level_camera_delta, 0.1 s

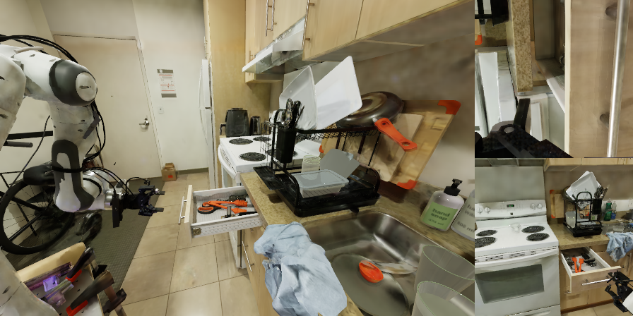R -344 440 615, 95 21 21, -21 98 -3, 88. Camera 411, 0 35 94, 100 1 0

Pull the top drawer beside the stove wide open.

R498499502498499499499
